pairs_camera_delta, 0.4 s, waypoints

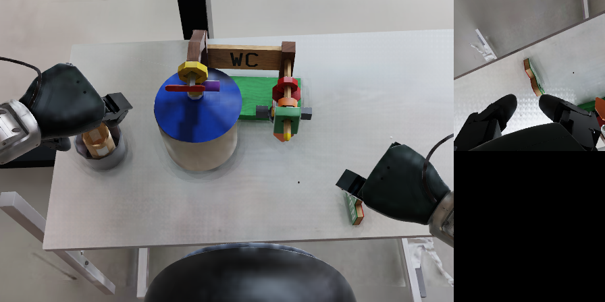R 204 61 702, 3 17 99, -93 -35 9, 26, tips -14 68 131, -15 103 128, -50 44 61. L -187 -26 698, 4 44 90, 87 -45 18, 52, tips 31 54 123, 34 116 129, 53 42 46. Camera 766, -3 -46 -89

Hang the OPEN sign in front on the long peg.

R: position x=-11 y=-11 z=-1 rotation rx=-2.0 ry=+6.4 rz=+18.2 grip=+13 thumb thumb_x=+0 thumb_y=-3 thumb_z=+1 index index_x=+0 index_y=+1 index_z=+0 middle middle_x=+0 middle_y=+0 middle_z=+0 | L: rotation rx=+0.0 ry=+0.1 rz=+0.1 grip=+6 thumb thumb_x=+0 thumb_y=+0 thumb_z=+0 index index_x=+0 index_y=-1 index_z=+0
